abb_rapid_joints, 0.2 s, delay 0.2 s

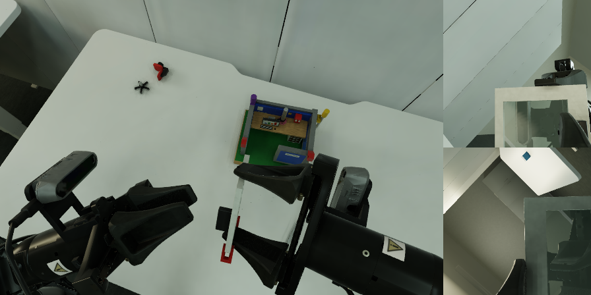R joints 26 74 -64 74 52 46, 234 -1 421, 16 95 -25, -69 -7 -72, 78. L joints -39 58 -24 20 -52 -64, 211 60 438, 53 -78 33, -70 -18 69, 27. Camera 164 -1 733, 38 13 -92, 31 -95 0
T_ROB_R: MoveAbsJ [25.9,74.2,-64.2,73.9,52.2,45.7], vmax, fine, tool0;
T_ROB_R: g_MoveTo 77.5;
T_ROB_L: MoveAbsJ [-39.1,58.1,-24.2,20.2,-52.2,-64.4], vmax, fine, tool0;
T_ROB_L: g_MoveTo 27.1;

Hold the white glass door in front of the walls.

T_ROB_R: MoveAbsJ [25.9,73.9,-63.7,75.3,52.8,45.8], vmax, fine, tool0;
T_ROB_R: g_MoveTo 37.2;
T_ROB_L: MoveAbsJ [-40.4,59.9,-22.6,22.9,-56.6,-67.7], vmax, fine, tool0;
T_ROB_L: g_MoveTo 27.7;
